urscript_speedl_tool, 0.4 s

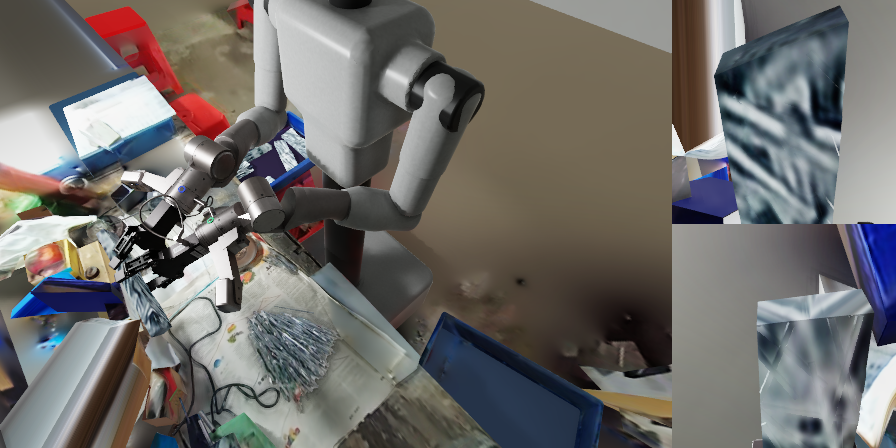R -386 600 353, -53 30 -79, 24 95 20, 37. L -351 593 318, -86 29 -43, -23 -95 -20, 63. Camera 892, 0 80 60, 100 0 0

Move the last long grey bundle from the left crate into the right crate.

speedl(in_tool([0.125, -0.001, -0.034, 0.13, 0.16, -0.39]), a=5) # right
rq_move(255) # right
speedl(in_tool([0.139, -0.008, -0.103, 0.00, 0.04, 0.02]), a=5) # left
rq_move(23) # left
